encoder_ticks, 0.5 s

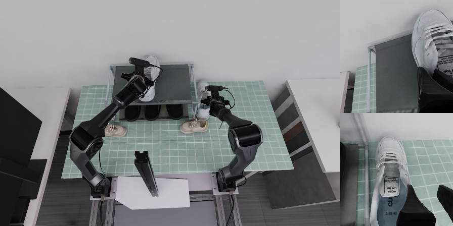R joints 10 94 -49 -71 19 82, 417 -296 129, 68 -20 -70, -17 -98 12, 42. L joints -41 99 -98 42 60 -35, 435 105 315, 76 8 -65, -14 -95 -28, 8. Camera -187 -15 1040, 50 -3 -87, -4 -100 1
2166,3112,1495,1235,2264,2976,42,1581,3180,928,2529,2733,1645,8

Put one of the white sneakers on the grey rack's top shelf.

2166,3112,1495,1235,2264,2976,42,1525,3262,875,2581,2768,1599,0
